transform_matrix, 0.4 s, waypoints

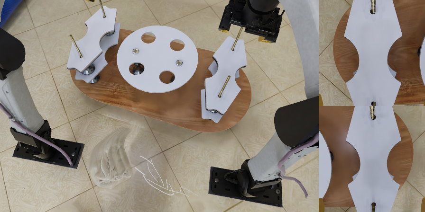R 337 -213 429, 29 -5 -96, -16 -99 0, 76. L 409 262 419, 31 -4 -95, -14 -99 0, 76. Camera -101 -75 875, 41 8 -91, 18 -98 -1
right matrix: 0.944 -0.160 0.290 0.337 -0.153 -0.987 -0.046 -0.213 0.293 -0.001 -0.956 0.429; gripper: 0.076
left matrix: 0.941 -0.145 0.305 0.409 -0.139 -0.989 -0.040 0.262 0.308 -0.005 -0.951 0.419; gripper: 0.076

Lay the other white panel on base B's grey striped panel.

done
